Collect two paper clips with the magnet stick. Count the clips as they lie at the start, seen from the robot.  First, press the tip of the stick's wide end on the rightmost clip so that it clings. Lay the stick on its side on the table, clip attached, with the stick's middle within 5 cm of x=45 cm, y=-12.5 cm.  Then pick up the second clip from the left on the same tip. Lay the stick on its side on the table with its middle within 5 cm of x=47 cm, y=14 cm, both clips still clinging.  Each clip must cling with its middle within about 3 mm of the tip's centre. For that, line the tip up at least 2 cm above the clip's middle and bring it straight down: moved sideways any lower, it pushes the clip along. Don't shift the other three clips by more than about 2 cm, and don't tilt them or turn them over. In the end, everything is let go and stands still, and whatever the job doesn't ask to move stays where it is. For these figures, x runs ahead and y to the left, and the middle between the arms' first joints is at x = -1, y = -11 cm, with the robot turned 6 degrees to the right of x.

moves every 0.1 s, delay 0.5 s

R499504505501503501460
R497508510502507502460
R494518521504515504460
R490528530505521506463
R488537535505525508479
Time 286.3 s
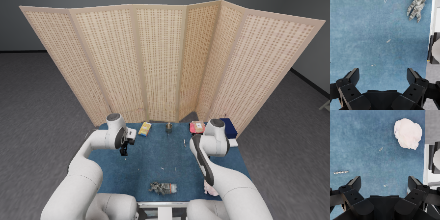C546 R566711347500600499494500400085e557625229 L438711354502600498497498400085e434624237

R488541537504526508489
R489542538504527508500
R489541539505527508500
R492530527503519506500
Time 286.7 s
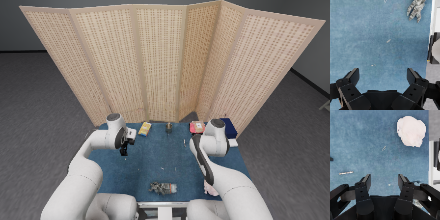C546 R565712350499600504486504401045e557624231 L438711354502600498497498400085e434624237

R492529526503519506500
R491529529504522507500
R490532534505525508500
R489537536505526508500
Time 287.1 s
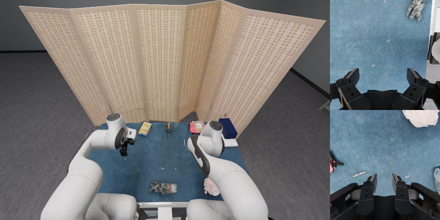C546 R562721361494599513462509408029e557620240 L438711354502600498497498400085e434624237

R492531526503519506500
R492532527503519506500
R491532530504522507500
R492523525503517506500
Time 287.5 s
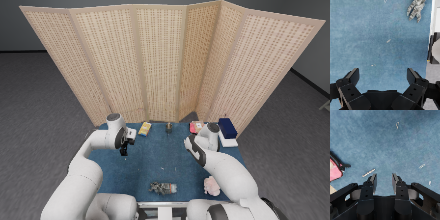C546 R559728370491597520443512419029e558618251 L438711354502600498497498400085e434624237

R490527529503518507500
R488529533504521508500
R487534539506524508500
R485540541506526509500
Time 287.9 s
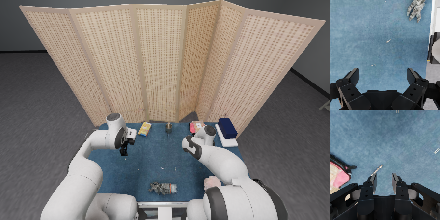C546 R557736379490596528427512433029e558617263 L438711354502600498497498400085e434624237

R487534530503519507500
R488537530503519507500
R489537531504521507500
R491528525504517505500
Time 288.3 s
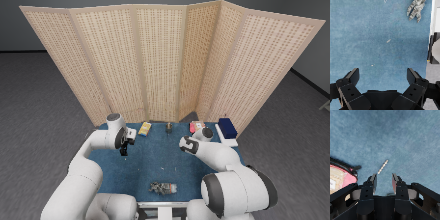C546 R556741386491593535415511449029e558617274 L438711354502600498497498400085e434624237

R490534524504518506500
R491536523504519506500
R493532520504517506500
R496534516502513505500
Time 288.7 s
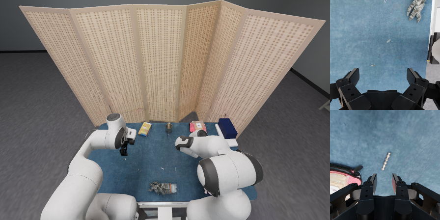C546 R553750395493590542405507469029e558620289 L438711354502600498497498400085e434624237

R499532512501509504500
R500529509500506503500
R500526508500505502500
R498522507501504502500
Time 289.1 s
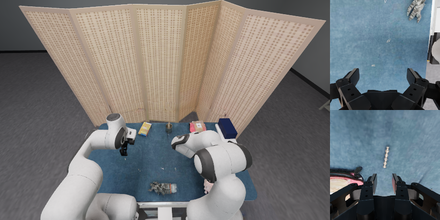C546 R551757401497588548401504485029e557625301 L438711354502600498497498400085e434624237

R497518507501503502500
R497517506501503502500
R498516506
R498516506
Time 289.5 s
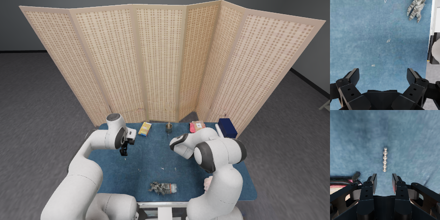C546 R550765403498587549400502493029e559630310 L438711354502600498497498400085e434624237

R497515506
R497513505
R497510504
R498508504
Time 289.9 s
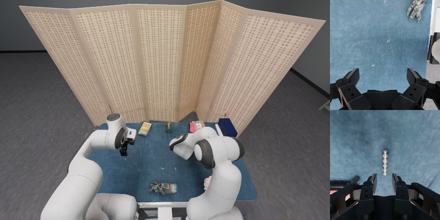C546 R550769404499587549400501496029e561634315 L438711354502600498497498400085e434624237

R498506503
R498506503
R498506503
R497506503
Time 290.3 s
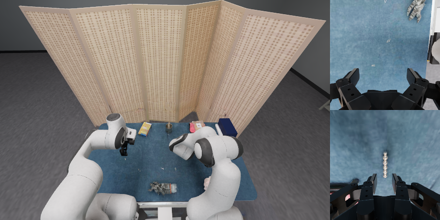C546 R550772404499587549400501496029e561635317 L438711354502600498497498400085e434624237

R497506503
R497506503
R497506503
R498506503
R498506503
R499505502
R500503502
R500502501
hold
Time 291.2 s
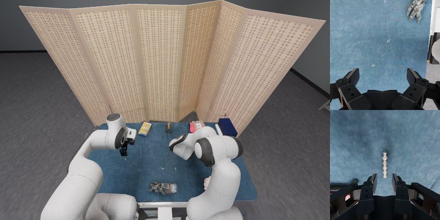C546 R550772405499587550400501496029e562636317 L438711354502600498497498400085e434624237

hold
hold
hold
hold
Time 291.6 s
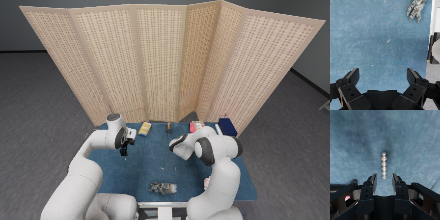C546 R550773405499587550400500497029e562637318 L438711354502600498497498400085e434624237

hold
hold
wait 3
R500506500
R500513499
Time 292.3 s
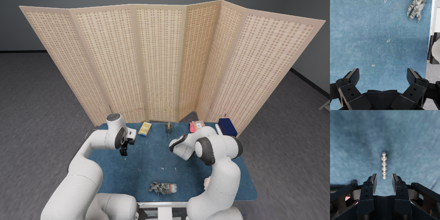C546 R550773405498587550400500497029e562637319 L438711354502600498497498400085e434624237

R500513499
R501516499
R501515500
R500514501
R500511501
R500509501
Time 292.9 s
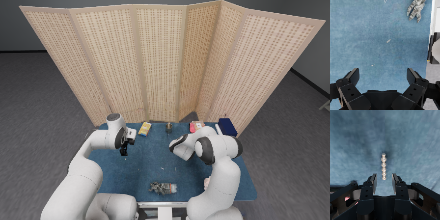C546 R550775405498587550400500497029e563638320 L438711354502600498497498400085e434624237

R500507501
R500505501
R500504501e496502502
R500504501e495501502
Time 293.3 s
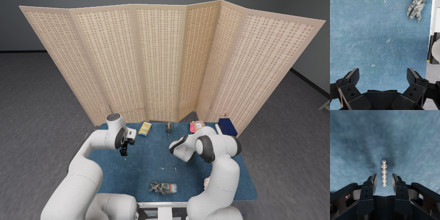C546 R550779405498587550400500497029e564641323 L438711354502600498497498400085e434624237

R502504500
R503505499
R502505498
R501504499
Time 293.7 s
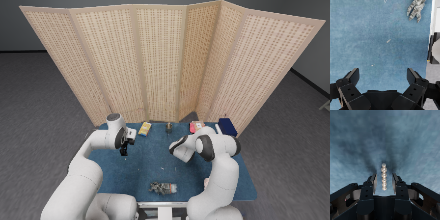C546 R550781405498587550400500497029e565643325 L438711354502600498497498400085e434624237

R501503499
hold
hold
hold
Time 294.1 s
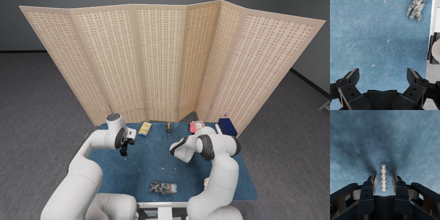C546 R550782405497587550400499497029e566644325 L438711354502600498497498400085e434624237

hold
hold
hold
hold
R501502500
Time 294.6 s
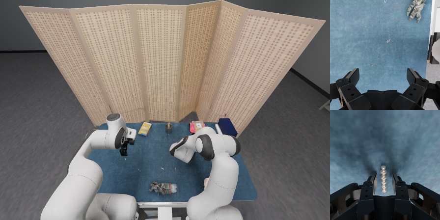C546 R550783405497587550400499497029e565644326 L438711354502600498497498400085e434624237

R501504500
R501504500
R501504500
R501504500
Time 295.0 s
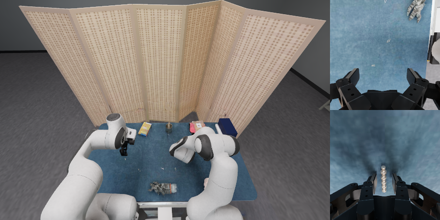C546 R550783405498586550400500497029e565644326 L438711354502600498497498400085e434624237

R501504500
R501504500
R501504500
R501504500
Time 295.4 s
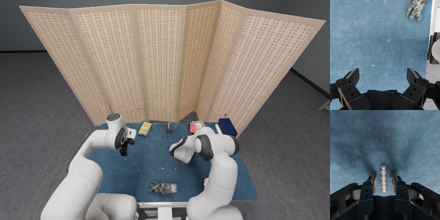C546 R550783405498586550400500497029e564644326 L438711354502600498497498400085e434624237

R501504500
R501502500
R501499500
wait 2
R501499500499500500492
R501499500499500500492
R501500500499500500490
hold
R498500499499499500493
R497500499
R497501499499499500491
R498501499499499500494e492497498
R499501499499500500488e492497498
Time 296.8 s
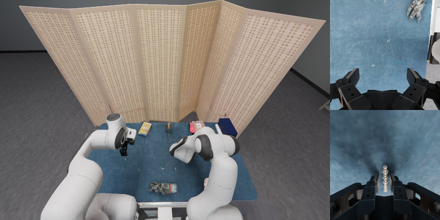C546 R550783405499586551400500497019e564644326 L438711354502600498497498400085e434624237

R500501498498500500489
R499501496498500500490
R500501496498500501490
R500501496
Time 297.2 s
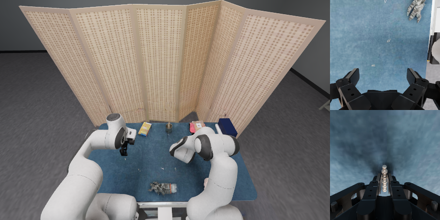C546 R550783405499586551400500497012e564644326 L438711354502600498497498400085e434624237

R500501496
R500501496
R500501496
R500501496
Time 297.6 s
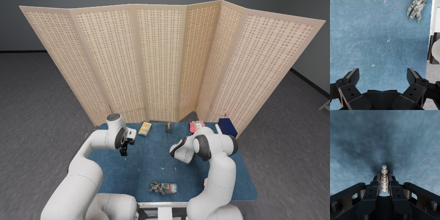C546 R550783406499586551400501497011e563644326 L438711354502600498497498400085e434624237

R500501496
R500491496
R500480496
R502469495494494495490
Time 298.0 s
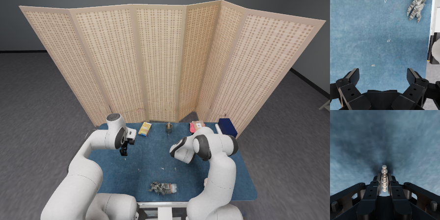C546 R550783406499586551400500497011e562644326 L438711354502600498497498400085e434624237

R505459494492489489490
R507453491491486485490
R500455493495488489490
R496460492495489490490
R498472489496491493490
R507478481493490490490
R506483481494491492490
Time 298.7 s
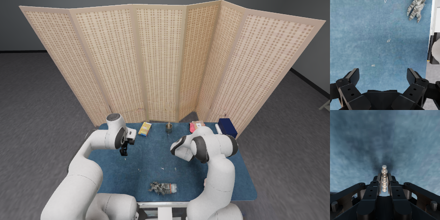C546 R553779405501589545401506491011e557640321 L438711354502600498497498400085e434624237

R506479477493488490490
R507480471491485488490
R510480466490483486490
R509484462489483486490
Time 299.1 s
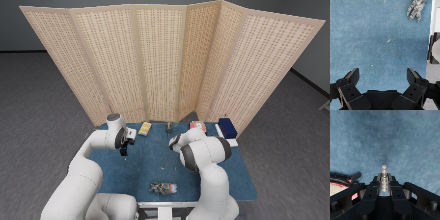C546 R553769405506591541403516479011e543633310 L438711354502600498497498400085e434624237

R507489461489483486490
R507493461488483486490
R509495462488483485490
R511496464488482484490
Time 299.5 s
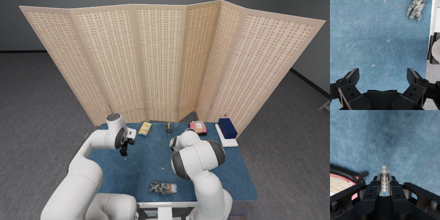C546 R557763402515592536410528466011e534631302 L438711354502600498497498400085e434624237

R513496466488482482490
R514496467488482481490
R515496468488481480490
R515496468488481479490
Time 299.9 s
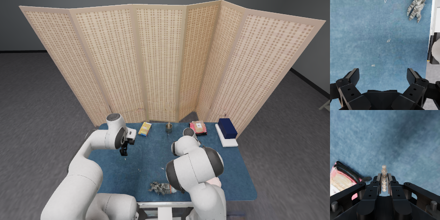C546 R560758393524592530423537448011e528628292 L438711354502600498497498400085e434624237

R516495467488481479490
R516495467488481479490
R516494467488482479490
R515495466488482480490
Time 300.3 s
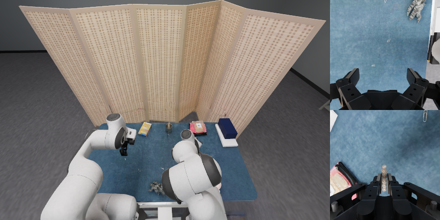C546 R563756385533591525440541432011e524628284 L438711354502600498497498400085e434624237

R515494466488482480490
R515494466488481480490
R515494465487481479490
R515495465487481479490
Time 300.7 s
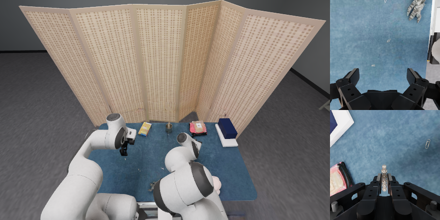C546 R566754378545586523462542418011e516631276 L438711354502600498497498400085e434624237

R515494465488482479490
R515494465488482479490
R516494465488482479490
R516496465488481479490
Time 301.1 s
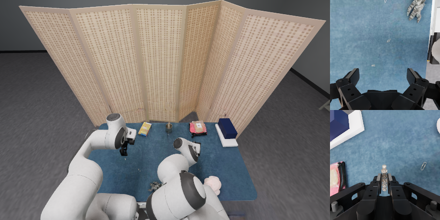C546 R569752371556579524485538409011e509635267 L438711354502600498497498400085e434624237

R515499466488481479490
R514506468488481479490
R512513471488481479490
R511521478490484483490
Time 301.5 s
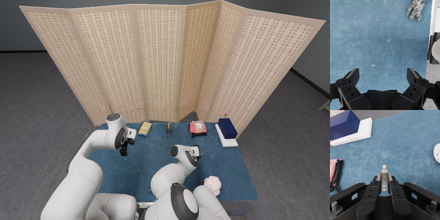C546 R571751363566570528509529405011e504640257 L438711354502600498497498400085e434624237

R510524485492488486490
R510523490494491490490
R510522494496494492490
R510516496497496495490
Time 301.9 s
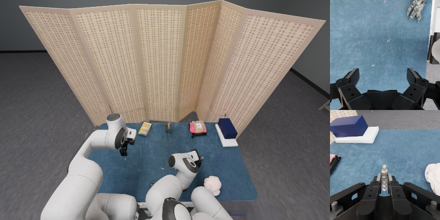C546 R573751355573561533530515406011e500646247 L438711354502600498497498400085e434624237

R508514497498498497490
R506513498
R505514498
R504514498
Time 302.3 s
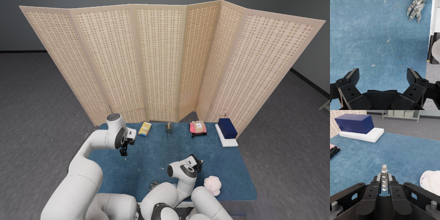C546 R573758350575553538544504410011e495653244 L438711354502600498497498400085e434624237

R504514499
R504514500
R504512500
R504509500
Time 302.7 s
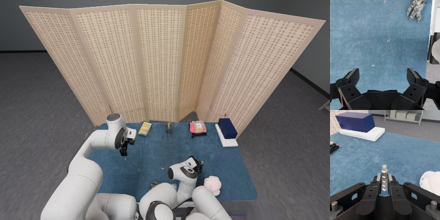C546 R574761350576552540546501411011e492657247 L438711354502600498497498400085e434624237

R504506500
R504505499
R504504499
R503504499
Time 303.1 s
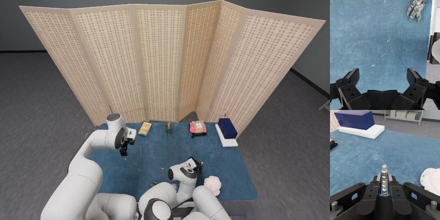C546 R574764350576552539546501411011e490659249 L438711354502600498497498400085e434624237

R503503500
R502503499
R502503499
R502503499
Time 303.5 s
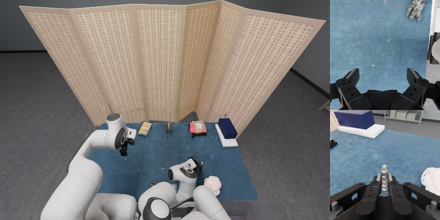C546 R575765350576552539546501411011e489660250 L438711354502600498497498400085e434624237

R502503499
R502503499
R502502500
R502501500
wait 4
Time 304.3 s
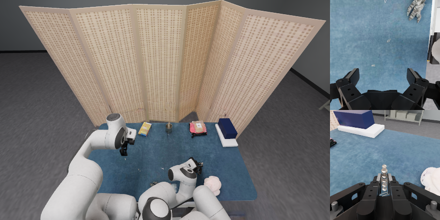C546 R575766349576552539546500411011e489661250 L438711354502600498497498400085e434624237

R500506500
R499511500
R500510501
R500511502
R500510502
R500510502
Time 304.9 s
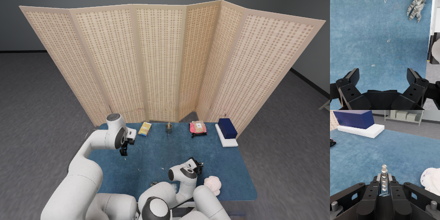C546 R575766349576552539546500411011e489662251 L438711354502600498497498400085e434624237

R500507502
R500505502
R499504502
R499504501
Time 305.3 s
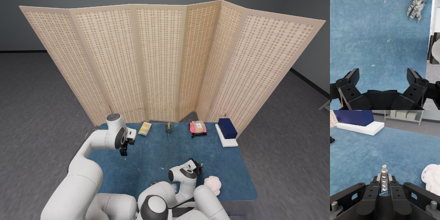C546 R575770349576552539546500411011e487664253 L438711354502600498497498400085e434624237

R499503501
R499503502
R499504501
R499505501
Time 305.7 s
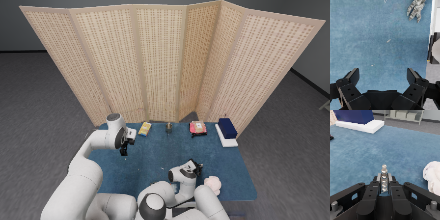C546 R575772349576552539546499411011e486666254 L438711354502600498497498400085e434624237

R498506501
R498506501
R498506500
R497506500
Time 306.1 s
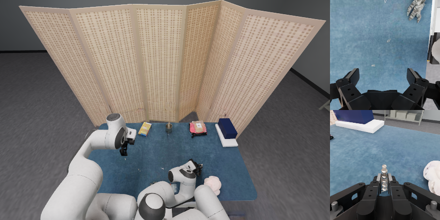C546 R576773349576551539546499411011e485667255 L438711354502600498497498400085e434624237

R497506500
R497506500
R497506500
R497506500
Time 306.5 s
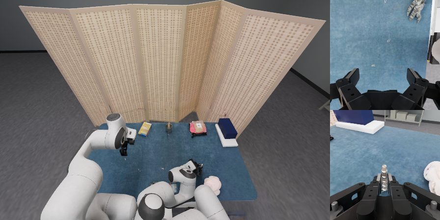C546 R576773350577551540546500411011e485668255 L438711354502600498497498400085e434624237

R497506500
R496496500
R496486500
R489471503498502508490
R481458505496503515490
R469463504492505522490
R461479496488507527490
R467501486486506524490
R463513488485506525490
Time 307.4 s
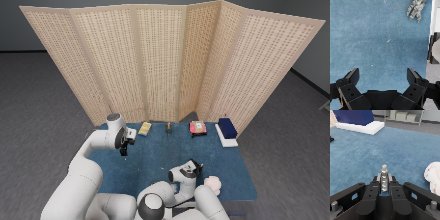C546 R576771351577550540546501411011e486666254 L438711354502600498497498400085e434624237

R458515495486506526490
R466512497489505520490
R461510501489505522490
R458510502488505524490
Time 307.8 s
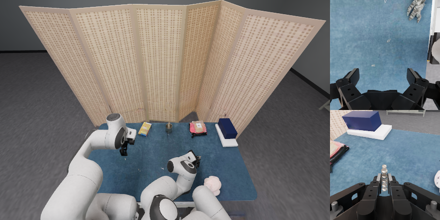C546 R569757359570560540544509411011e495651252 L438711354502600498497498400085e434624237

R466510499489504520490
R462510500488504523490
R458511501487504525490e569465539
R466511499488503521490
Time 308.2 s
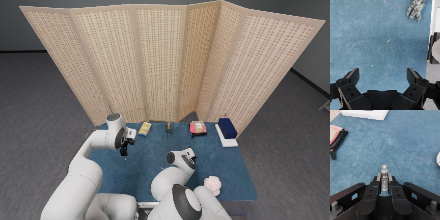C546 R559758361558575533538511408011e508636257 L438711354502600498497498400085e434624237

R462512501487503524490
R459512503487503526490
R467511501488503522490
R462511503488503524490
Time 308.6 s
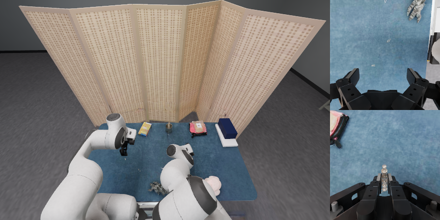C546 R549758365545585528533513406011e518628264 L438711354502600498497498400085e434624237

R457511505487503526490
R463509502489502522490
R459504506489502524490
R456501510490502525490
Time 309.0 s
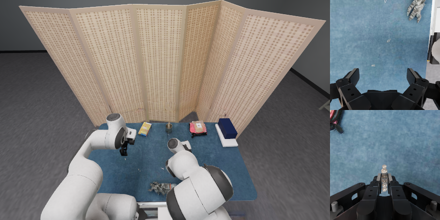C546 R540758369530593523527514405011e530623272 L438711354502600498497498400085e434624237

R465499507492501520490
R464498511493501519490
R463499513493502520490
R471501511495500516490
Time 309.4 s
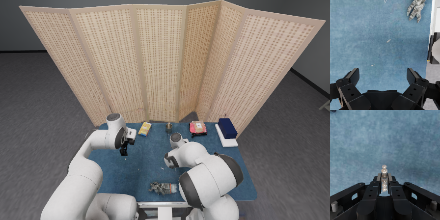C546 R530761372513598515520512403011e540621282 L438711354502600498497498400085e434624237

R468502515495500516490
R464503517494501519490
R469501514495501516490
R468507517496501517490
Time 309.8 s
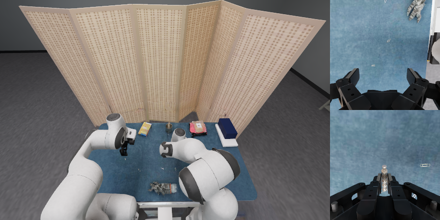C546 R519761375491599507514509401011e540622286 L438711354502600498497498400085e434624237

R466513519496502520490
R472511515497500517490
R480520514498499514490
R486524512499499511490
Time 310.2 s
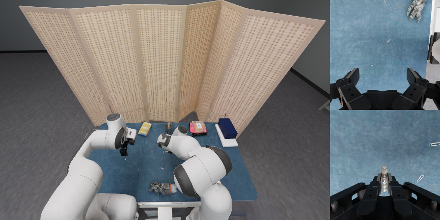C546 R509763378474596503509505401011e535625291 L438711354502600498497498400085e434624237

R487524510499499511490e490519526
R489521509500499509490e494517524
R490515509501499507490
R491509509502498506490
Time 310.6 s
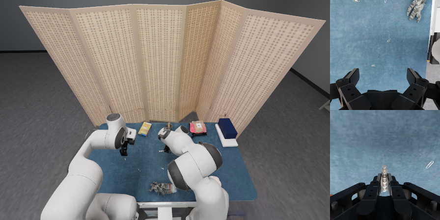C546 R501767381459591499504501400011e530630297 L438711354502600498497498400085e434624237

R491500509502498505490
R491498508502498505490
R491497508503498505490
R492495508503498505490
